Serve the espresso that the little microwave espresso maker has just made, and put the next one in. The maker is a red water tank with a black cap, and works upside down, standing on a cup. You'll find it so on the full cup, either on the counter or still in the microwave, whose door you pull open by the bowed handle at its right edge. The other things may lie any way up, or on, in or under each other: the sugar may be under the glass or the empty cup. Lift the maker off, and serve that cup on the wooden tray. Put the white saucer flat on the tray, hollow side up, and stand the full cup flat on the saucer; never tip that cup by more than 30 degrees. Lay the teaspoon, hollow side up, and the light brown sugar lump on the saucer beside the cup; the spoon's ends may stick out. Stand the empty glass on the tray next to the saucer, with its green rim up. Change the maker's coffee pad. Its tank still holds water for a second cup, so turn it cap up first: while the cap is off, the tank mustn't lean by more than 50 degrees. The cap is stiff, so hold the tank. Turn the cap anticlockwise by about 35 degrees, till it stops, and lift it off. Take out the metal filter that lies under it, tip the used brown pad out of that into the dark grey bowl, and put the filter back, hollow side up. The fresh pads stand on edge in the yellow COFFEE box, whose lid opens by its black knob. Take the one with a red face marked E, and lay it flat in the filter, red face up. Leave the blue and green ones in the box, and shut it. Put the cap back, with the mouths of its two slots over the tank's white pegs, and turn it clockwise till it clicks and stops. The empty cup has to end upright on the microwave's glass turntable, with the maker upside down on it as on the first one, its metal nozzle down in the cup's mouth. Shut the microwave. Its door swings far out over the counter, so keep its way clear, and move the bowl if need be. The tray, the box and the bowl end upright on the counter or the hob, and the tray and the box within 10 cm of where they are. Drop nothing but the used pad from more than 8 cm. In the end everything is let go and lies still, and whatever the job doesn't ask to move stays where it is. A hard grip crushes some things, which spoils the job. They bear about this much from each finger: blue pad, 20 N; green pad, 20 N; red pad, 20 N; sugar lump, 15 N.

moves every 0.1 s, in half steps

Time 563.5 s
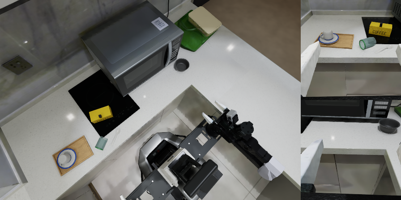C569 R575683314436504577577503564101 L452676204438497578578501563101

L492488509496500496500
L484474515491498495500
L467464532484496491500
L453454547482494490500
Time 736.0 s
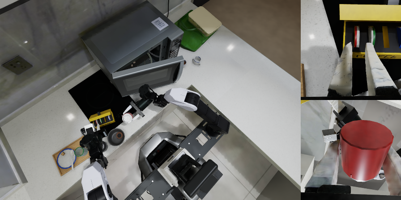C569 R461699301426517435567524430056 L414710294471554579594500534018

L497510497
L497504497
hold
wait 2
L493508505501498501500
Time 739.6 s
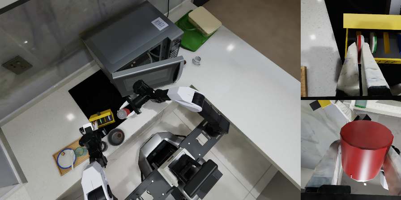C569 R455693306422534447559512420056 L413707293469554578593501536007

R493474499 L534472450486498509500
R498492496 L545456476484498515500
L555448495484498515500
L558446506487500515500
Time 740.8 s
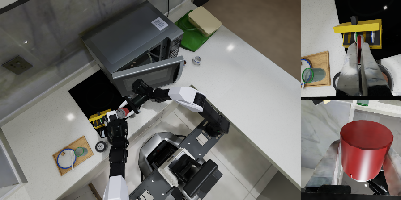C569 R455691306422535448559512420056 L439678294445558560584540538007

L557446526492502515500
L553456525490500515500
L550468522490500515500
L542476521492500512500
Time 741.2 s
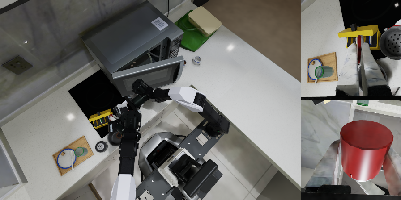C569 R455691306422535448559512420056 L448669298438555555578551536008

L535482518493502507500
L526496515493500507500
L521506513493498507500
L518516513495500506500
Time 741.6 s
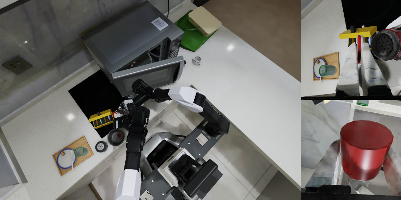C569 R455691306422535448559512420056 L453667300434554553575557535008

L515516510495500506500
L513512509496500504500
L513510509495500503500
L513510509495500503500
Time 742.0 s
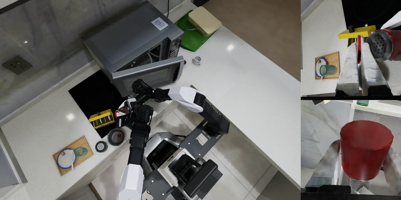C569 R455691306422535448559512420056 L455669302432553551572560534008

L510510506
L507508504
L503504500
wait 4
L499512504
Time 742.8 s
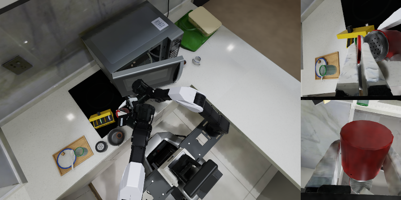C569 R455691306422535448559512420056 L456670302432553551572560533008

L496520507
L495524506
L495522503
L495518503
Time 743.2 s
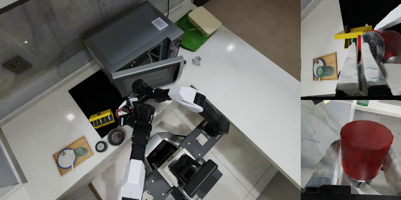C569 R455691306422535448559512420056 L456673304432553551572560533008

L495516503
L493518502
L493516502
L494510500
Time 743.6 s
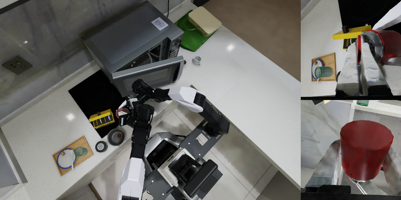C569 R455691306422535448559512420056 L455676304432553551572561534008

L496504502
L497502500
L497504500
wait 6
L500500500499500501514
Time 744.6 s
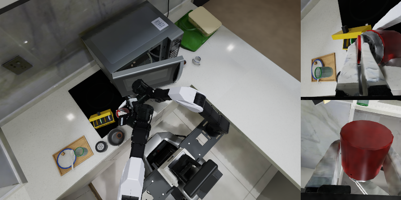C569 R455691306422535448559512420056 L455676304432553550572561533010

L500500500499500501510
L500500500500500500505
hold
hold
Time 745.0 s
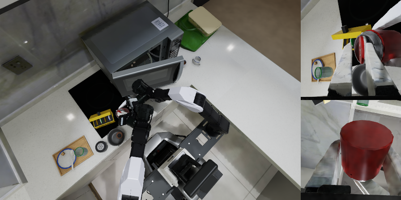C569 R455691306422535448559512420056 L455677304432553550572561533018

hold
L507488498
L515478498
L521468500
L525464498
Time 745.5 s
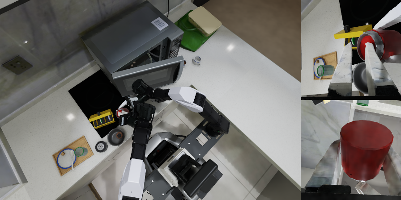C569 R455691306422535448559512420056 L457672303432554550572561533018

L530454497
L535442494
L525458498
L513484503
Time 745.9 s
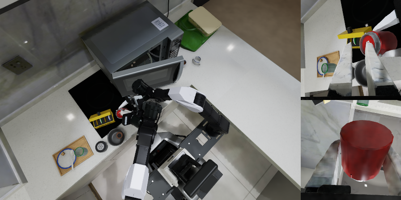C569 R455691306422535448559512420056 L462663303432553551572561533018

L503502503
L501504501
hold
hold
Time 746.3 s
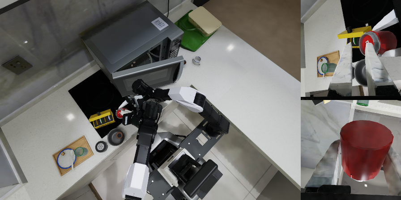C569 R455691306422535448559512420056 L462664303432553550572561533018

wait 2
R505508497498496506490 L489512488500494494500
R509514492498492511490 L479524479499490489500
R516530488498488514490 L465538464497484482510
R519540487498486514490 L456540456500480479510
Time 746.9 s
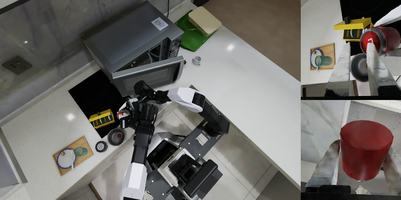C569 R456691303423526442563518424056 L458670298433560545574554539024

R516538490498490509490 L462530464499484483506
R517540493499490510490 L464534463497484482515
R519536490498488517490 L462540458499482477514
R517536493498490511490 L462534461499482483507
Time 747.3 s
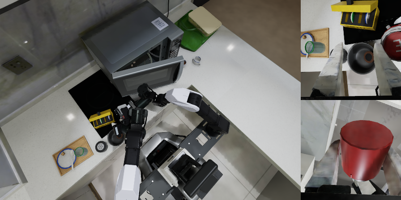C569 R459696301425518436566525429056 L450677291437569536576544548040

R511532499 L462534461499482483514
R506520502 L462540458499480477514
R503508503 L462536461497482482508
R503506503 L462534461500482482515
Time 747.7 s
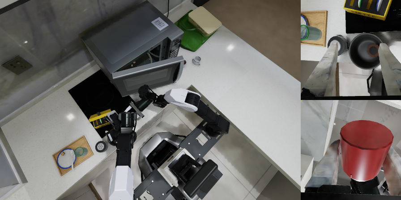C569 R460699300426518435567525430056 L444684284443577528574534558057

R503506503 L462540458501480477514
R503506503 L463534460499482483507
R502504504 L463536460499482483520
R500504503 L463542457501480477519
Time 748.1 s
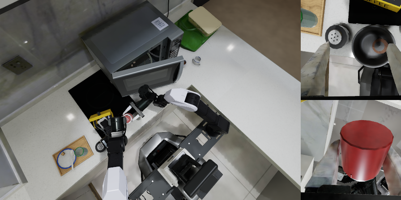C569 R460699301426518435567524430056 L437692277451584522570524567080

L465534461500482482510
L465536461500480482500
L465542461503478479500
L468538464499482483500
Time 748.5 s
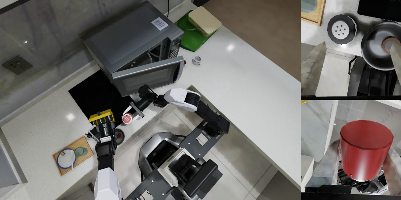C569 R460700301426518435567524430056 L430699270460590516563514576085

L468538464499482483500
L473542471503482481500
L473542471500482482500
L483528480499488489500
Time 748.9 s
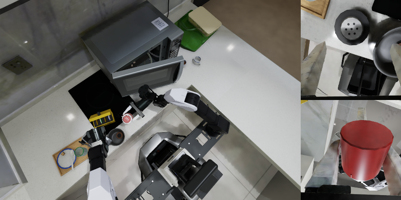C569 R460700301426518435567524430056 L425706264469594513555507583085

L488524489499492492500
L493524493501492490500
L491526492501492490500
L493524493501494493500
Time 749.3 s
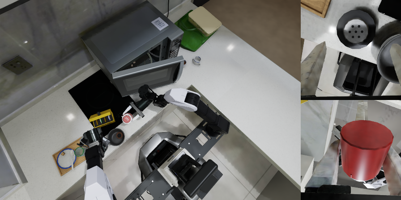C569 R460699301426518435567524430056 L424710263473595513551503586085

L494520495500494494500
L496518496500496494500
L496516496501496493500
L494516495502496494500
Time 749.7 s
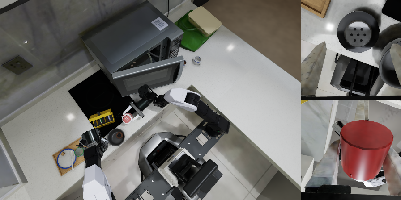C569 R460699301426518435567524430056 L423713263476596512549501587085

L494514495501496496500
L498508496
L501504499
hold
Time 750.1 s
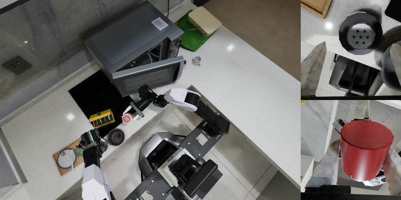C569 R460699301426518435567524430056 L422714263477596512547500588085

hold
L499516501
L495530503
L496526499
L496524499
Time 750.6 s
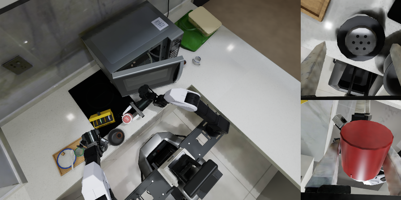C569 R460700301426518435567524430056 L421718263477597512547500588085

L496522502
L495522503
L497522500
L497518500
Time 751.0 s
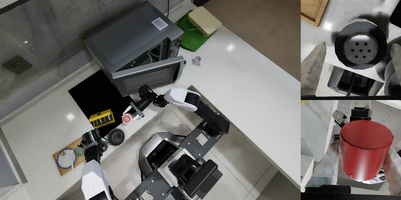C569 R460700301426518435567524430056 L420722264477596512547500588085

L497516500
L497516500499498499500
L497516500
L497510500500500500460
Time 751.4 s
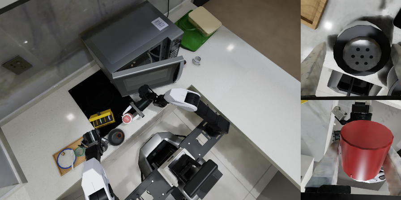C569 R460700301426518435567524430056 L420725264477597512546500589078

L497504500500500500460
L500502500500500500460
L500500500500500500460
L500500500500500500460
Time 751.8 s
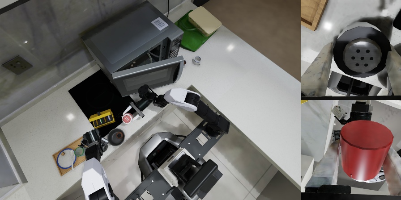C569 R460700301426518435567524430056 L420725264477597512546500589066

L500500500500500500460
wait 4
L500478500
L500456500500502500490
L501434508507516504490
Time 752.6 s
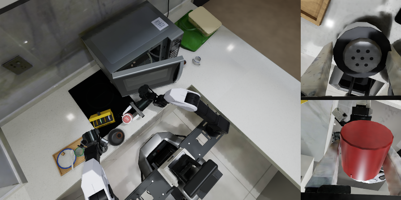C569 R460700301426518435567524430056 L420721263478597511549501587066

L500418518515530508490
L512418529515534508490
L522424535515532508490
L534432543515534508490
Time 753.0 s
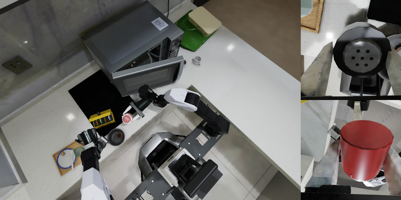C569 R460700301426518435567524430056 L423708268478595524567497574066

L543434548515536508490
L546436551516536506490
L550438552516534506490
L553440552516534506490
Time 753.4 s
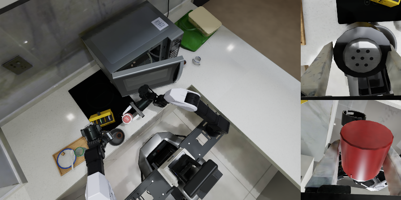C569 R460700301426518435567524430056 L431697278482591537583494555066

L556440555516536506490
L554446553515534508490
L550452547513528506490
L542462537510522504490
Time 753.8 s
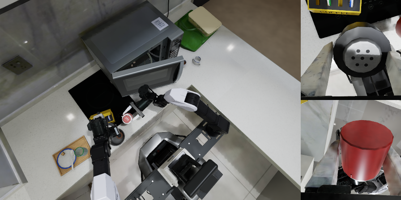C569 R460700301426518435567524430056 L441689287488587547593494536066

L534470530510518504490
L529478528509516502490
L525482523506512502490
L520482520506510502490
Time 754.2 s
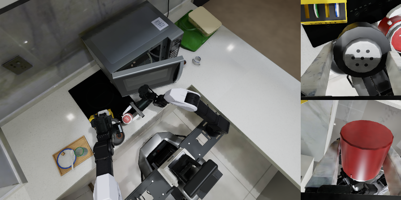C569 R460700301426518435567524430056 L446685291491585552596494527066

L518488516504508501490
L515490513504506501490
L515490510504508501490
L515490510504508501490
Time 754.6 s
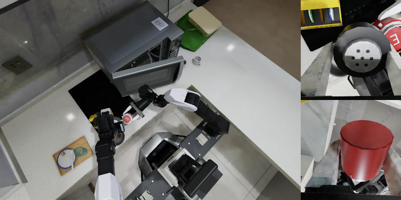C569 R460700301426518435567524430056 L448684293493584554597494522066

L515488513504506501490
L512488513504506501490
L507492507
L503496503
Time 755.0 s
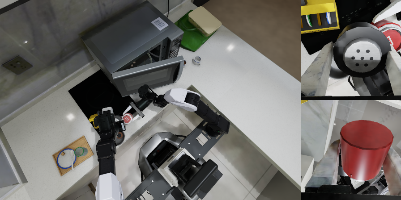C569 R460700301426518435567524430056 L450683294494583555598494520066

L503496503
L503496503
L503496503
L501496501
L501498501
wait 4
L517502502504498501490
L533502502510494501490
L557504499517492502490
L568504499523492504490
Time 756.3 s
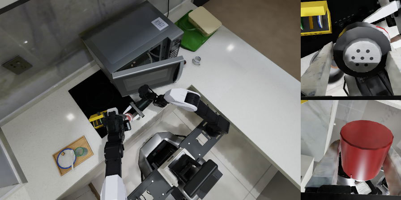C569 R460700301426518435567524430056 L457683296490577563597493524066

L558504495517496505490
L530516497506500502490
L504524504
L495526506
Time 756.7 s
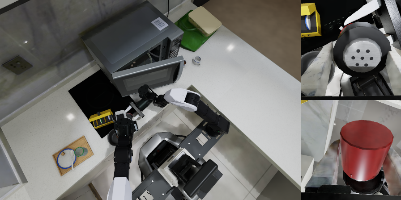C569 R460700301426518435567524430056 L463685297490573568597493523066

L495530503
L495524503
L495518506
L495512509491498498490
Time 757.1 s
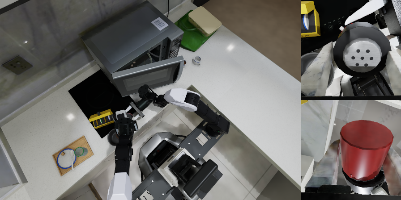C569 R460700301426518435567524430056 L463689298489574567597493523066

L494508513483500495490
L495504514477500493490
R500496497 L497506513474502493490
R501496499 L498508509486502495490
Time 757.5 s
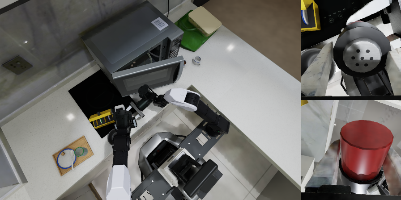C569 R460700301426518435567524430056 L462690300492583555597493524066

L499510504
L500512500499508501490
L499514501498516506490
L499516501499506501490
